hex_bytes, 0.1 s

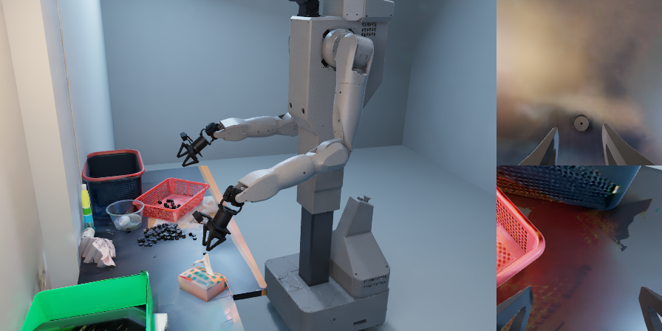R -323 745 2118, -75 63 -21, -38 -15 91, 89. L -149 849 1476, -49 85 -20, -38 0 93, 36. Base. Camera 884, 0 34 94, 100 0 0

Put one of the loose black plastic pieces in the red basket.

8008008008008008000278017EE82E80C7FF80099F800800800
